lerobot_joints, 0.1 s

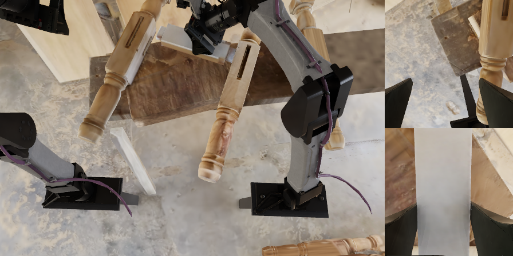R joints 28 122 120 -57 -30 -36, 412 -17 196, 16 66 -74, 96 -29 -4, 61. L joints 8 101 123 -83 13 21, 365 341 311, 50 -15 -85, -27 -96 1, 87. Camera -44 -12 815, 30 0 -95, 3 -100 1
{"right_j1.pos": 27.6, "right_j2.pos": 121.8, "right_j3.pos": 119.7, "right_j4.pos": -56.6, "right_j5.pos": -30.4, "right_j6.pos": -35.9, "right_grip.pos": 70, "left_j1.pos": 8.5, "left_j2.pos": 101.2, "left_j3.pos": 123.2, "left_j4.pos": -82.8, "left_j5.pos": 12.8, "left_j6.pos": 21.1, "left_grip.pos": 100}

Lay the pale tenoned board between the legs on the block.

{"right_j1.pos": 29.1, "right_j2.pos": 122.1, "right_j3.pos": 122.2, "right_j4.pos": -55.4, "right_j5.pos": -29.2, "right_j6.pos": -33.9, "right_grip.pos": 23, "left_j1.pos": 8.5, "left_j2.pos": 101.2, "left_j3.pos": 123.2, "left_j4.pos": -82.8, "left_j5.pos": 12.8, "left_j6.pos": 21.1, "left_grip.pos": 100}
